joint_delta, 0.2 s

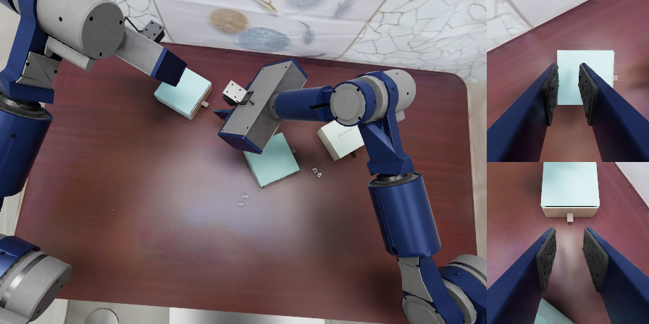R joints -64 112 80 -73 7 75 -41, 520 49 76, 32 48 -82, 83 -55 0, 27. L joints -131 -103 118 -69 -10 90 0, 602 168 100, 28 -19 -94, -54 -84 0, 20. Camera 306 43 607, 18 -5 -98, -4 -100 4

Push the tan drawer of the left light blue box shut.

done
